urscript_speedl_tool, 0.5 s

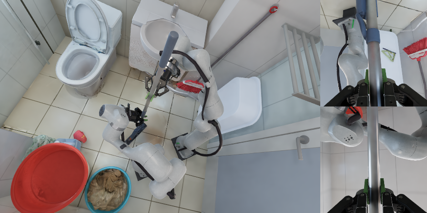R 107 662 307, -41 41 -81, 89 -1 -45, 21. L 139 1029 313, 78 62 10, -12 -1 99, 22. Camera 1599, 22 90 37, 97 -24 0

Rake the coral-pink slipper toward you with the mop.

speedl(in_tool([0.000, 0.000, 0.000, 0.00, 0.00, 0.00]), a=5) # right
rq_move(255) # right
speedl(in_tool([-0.001, 0.000, 0.000, 0.00, 0.00, 0.00]), a=5) # left
rq_move(255) # left
